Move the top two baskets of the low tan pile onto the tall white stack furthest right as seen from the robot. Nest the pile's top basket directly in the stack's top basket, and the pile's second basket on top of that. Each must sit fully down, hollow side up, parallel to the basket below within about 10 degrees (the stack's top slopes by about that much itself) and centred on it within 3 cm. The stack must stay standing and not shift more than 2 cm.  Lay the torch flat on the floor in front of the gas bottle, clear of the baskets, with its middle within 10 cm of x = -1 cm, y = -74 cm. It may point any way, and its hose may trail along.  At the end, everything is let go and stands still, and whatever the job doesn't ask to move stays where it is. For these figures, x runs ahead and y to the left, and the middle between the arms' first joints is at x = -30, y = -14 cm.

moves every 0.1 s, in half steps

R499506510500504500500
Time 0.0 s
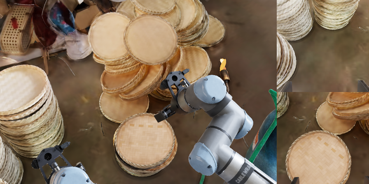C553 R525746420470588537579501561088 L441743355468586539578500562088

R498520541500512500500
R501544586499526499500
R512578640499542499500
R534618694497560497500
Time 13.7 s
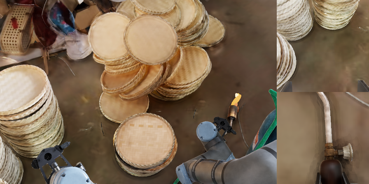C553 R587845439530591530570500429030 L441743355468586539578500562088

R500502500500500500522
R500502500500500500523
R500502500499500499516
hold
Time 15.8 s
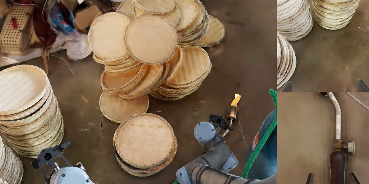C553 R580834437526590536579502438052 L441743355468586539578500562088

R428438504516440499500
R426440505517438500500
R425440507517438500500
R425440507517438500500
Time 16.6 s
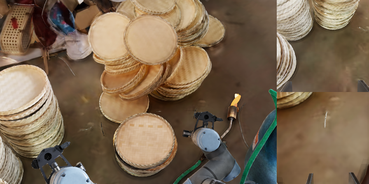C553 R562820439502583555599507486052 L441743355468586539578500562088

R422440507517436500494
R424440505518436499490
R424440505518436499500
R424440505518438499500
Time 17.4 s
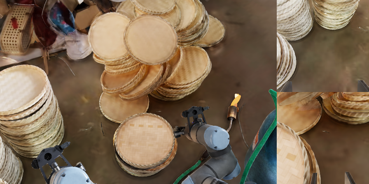C553 R544806440471575559592505538042 L441743355468586539578500562088

R424440505518436499500
R424440505518436499500
R442454504513452499500
R460466503508468500500
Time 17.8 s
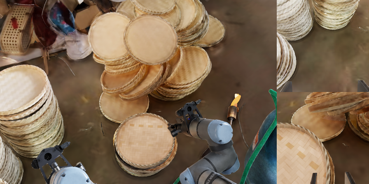C553 R535799441457572555580501560042 L441743355468586539578500562088

R477480503506482500500
R489490503503492500500
R496494501
hold
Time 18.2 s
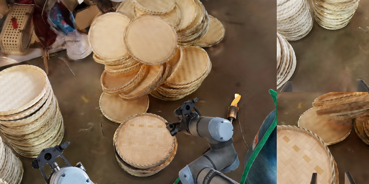C553 R533798441454571554576500564042 L441743355468586539578500562088

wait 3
R496508507
R494516514
R491524517
R490528521
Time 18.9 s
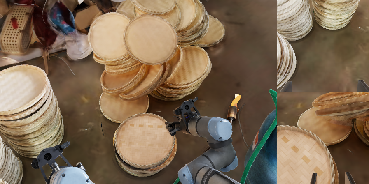C553 R533799442454571554576500565042 L441743355468586539578500562088

R490528521
R491526520
R493524516
R494522511500500500493
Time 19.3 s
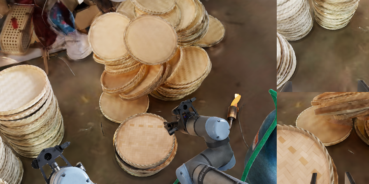C553 R532802445454571554576500565042 L441743355468586539578500562088

R496520510500500500493
R496520507500500500493
R497522506
R499520504
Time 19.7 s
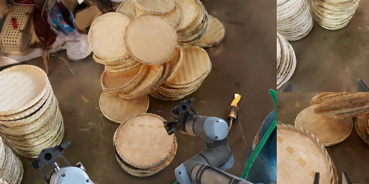C553 R531804446454571554576500565035 L441743355468586539578500562088

R497520503
R497518503
R499516501
R499516501
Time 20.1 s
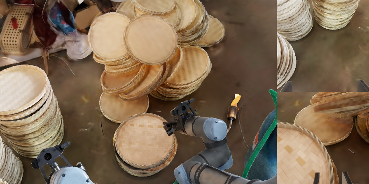C553 R531806446454571554576500565035 L441743355468586539578500562088

R499514501
R499512501
R499512501
R499512501
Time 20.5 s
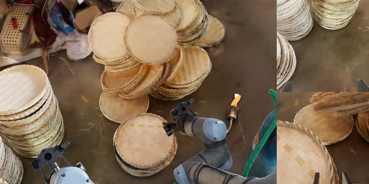C553 R531807447454571554576500565035 L441743355468586539578500562088

R499512501
R499510501
R500510500
R500510500
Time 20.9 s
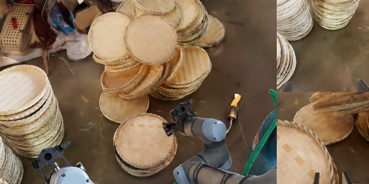C553 R530808447454571554576500565035 L441743355468586539578500562088

R500510500
R500510500
R499512501
R500510500500500500465
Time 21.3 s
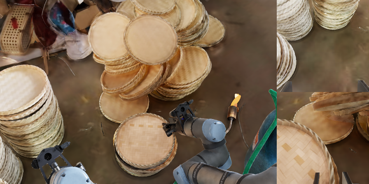C553 R530809447454571554576500565035 L441743355468586539578500562088

R500508500500500500465
R500506500500500500465
hold
R500502500500500500479
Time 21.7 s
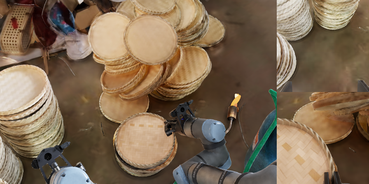C553 R530810447454571554576500565010 L441743355468586539578500562088

R501502499500500500490
R501502499500500500490
R501502499500500500490
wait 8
R497452500
R494404500
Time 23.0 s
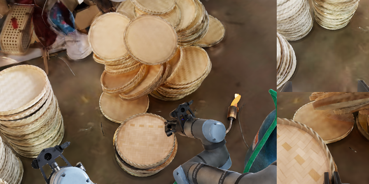C553 R530809447454571554576500565010 L441743355468586539578500562088

R470364501500496500490
R446340502500494500490
R417336501500490500490
R426372500500492500490
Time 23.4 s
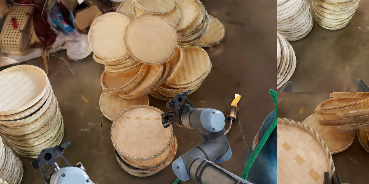C553 R525793447453571553575500566010 L441743355468586539578500562088

R411376498501490501490
R401376499501490501490
R385368501501488501490
R407394499501492501490
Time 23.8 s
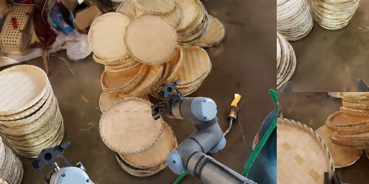C553 R514778447451571551572500569010 L441743355468586539578500562088

R400388501501490501490
R395384499501490501490
R383370501500488500490
R404396499500490500490
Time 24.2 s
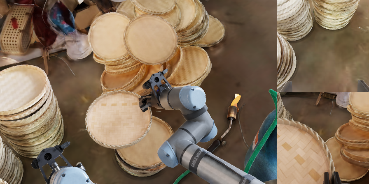C553 R501765447449571549569500572010 L441743355468586539578500562088

R398390499500490500490
R394384501500490500490
R383372501501488501490
R405396501501492501490
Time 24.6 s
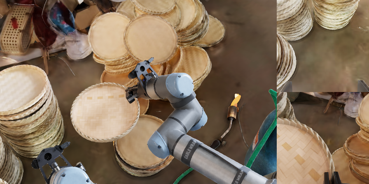C553 R489752448447571546566500575010 L441743355468586539578500562088

R398390499501490501490
R395384499500490500490
R381372499500488500490
R373362499500488500490
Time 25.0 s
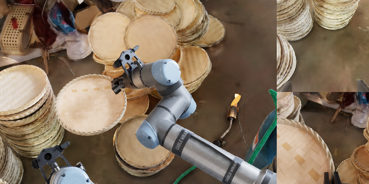C553 R476739448445571544562500578010 L441743355468586539578500562088

R398390499500490500490
R429422500501494501490
R460454500
R480474500
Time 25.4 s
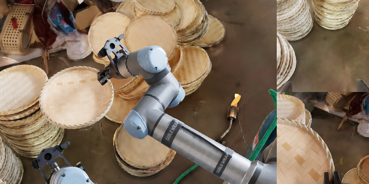C553 R466729448444571542560500580010 L441743355468586539578500562088

R492486500
R496490499
R497494500
R499494499
R499494499
R499494499
R499494499
R500494500
R500494500
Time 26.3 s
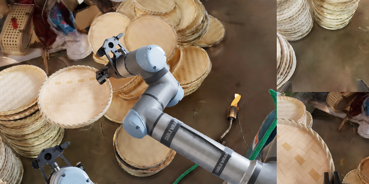C553 R465728448444571542560500580010 L441743355468586539578500562088

R500496500
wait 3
R490496504497500500490
R465492515
R423490533492502497490
R378492553489504494490
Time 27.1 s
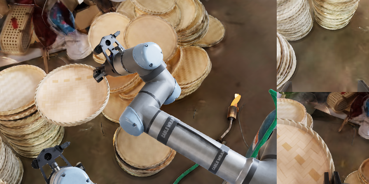C553 R462726449444571542560501580010 L441743355468586539578500562088

R333498570486506491490
R297510579485508490490
R273528583483510489490
R263548582482510487490
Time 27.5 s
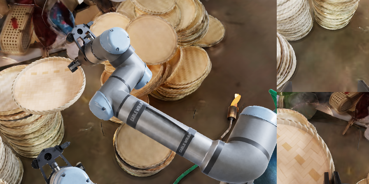C553 R439727458448576539563503578010 L441743355468586539578500562088

R269564573482510487490
R290576564483510489490
R321576550487508490490
R367566536490506493490
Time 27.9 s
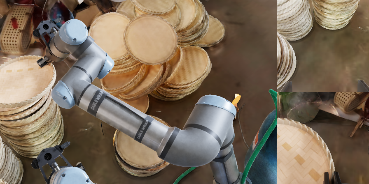C553 R414734466453581535566505575010 L441743355468586539578500562088

R414546523493504496490
R450530512
R475518505
R489510503
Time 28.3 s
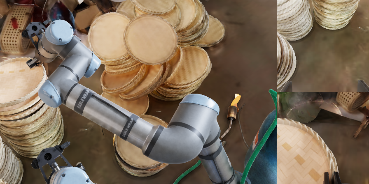C553 R406738468454582534567506574010 L441743355468586539578500562088

R494506500
R497504500
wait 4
R500502500
R500504500
R500506500
R500508500
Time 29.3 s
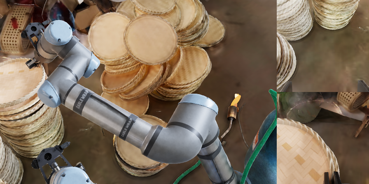C553 R405739468455582534567506574010 L441743355468586539578500562088

R500508500
R500508500
R500506500
R501506501
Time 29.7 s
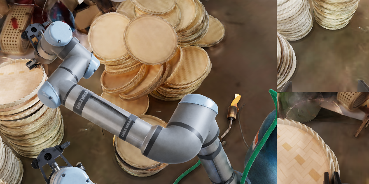C553 R405741468455583534567506574010 L441743355468586539578500562088

R501506501
R501506501
R503506500
R503506500
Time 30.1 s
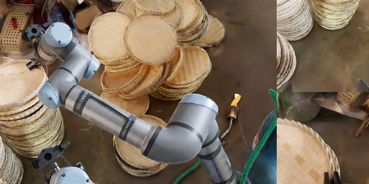C553 R405742468455583534567506574010 L441743355468586539578500562088

R503504500
R503504500
R503504500
hold
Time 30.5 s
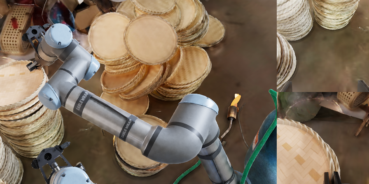C553 R405743468455583534567506574010 L441743355468586539578500562088

R503502500
R503502500
R501502501
R501502501
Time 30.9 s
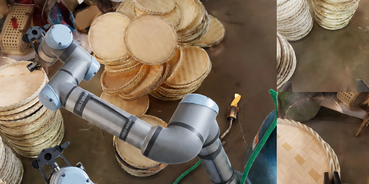C553 R405744468455583534567506574010 L441743355468586539578500562088

R501502501
R503504500
R503506500
R503506500
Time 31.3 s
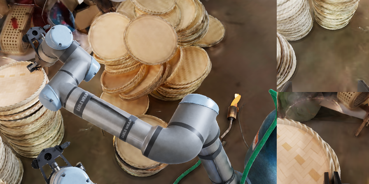C553 R405744468455582534567506574010 L441743355468586539578500562088

R500500500
R500500500
hold
hold
R500498500500500500529
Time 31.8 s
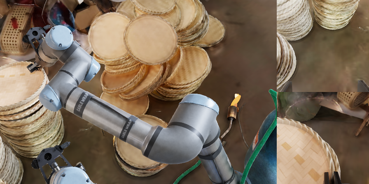C553 R405744468455582534567506574010 L441743355468586539578500562088

R500500500500500500529
R500500500500500500529
R500500500500500500529
R500500500500500500518
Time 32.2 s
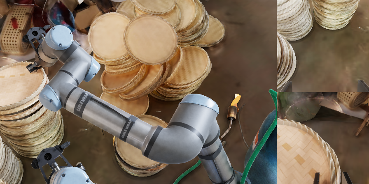C553 R405744468455582534567506574037 L441743355468586539578500562088

hold
hold
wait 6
R513454501
R525410500
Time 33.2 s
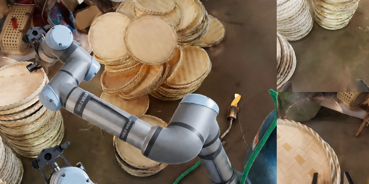C553 R405743468455583534567507574039 L441743355468586539578500562088

R562382503
R596368503
R588394503
R569426502
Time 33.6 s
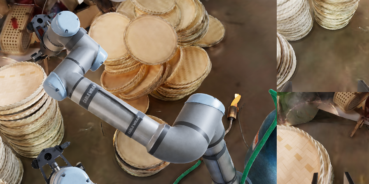C553 R413730469455583534567506574039 L441743355468586539578500562088

R542456500
R523476500
R511486500
R507492501
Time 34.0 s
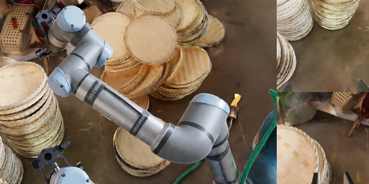C553 R417726469455583534567506574039 L441743355468586539578500562088

R506494500
R504494501
R503494500
R503496500
R503496500
R503496500
R503496500
R503496500
R503496500
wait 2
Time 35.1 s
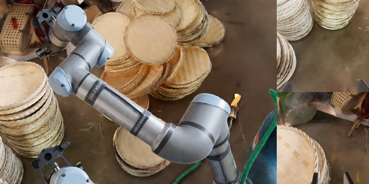C553 R417725469455582534567507574039 L441743355468586539578500562088

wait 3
R501504501
R508508506
R523516511
R538524519501502501500
